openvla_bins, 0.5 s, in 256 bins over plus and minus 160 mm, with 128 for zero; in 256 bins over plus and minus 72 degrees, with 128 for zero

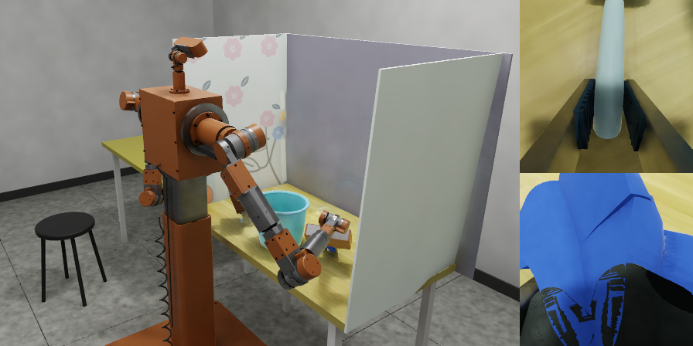R 268 280 1794, 21 47 86, 95 11 -29, 32. L -54 198 2026, 35 88 32, 11 31 -95, 22. Camera 905, 0 -94 -34

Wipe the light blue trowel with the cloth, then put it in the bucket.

127 125 126 127 128 128 0 127 125 125 128 128 128 0
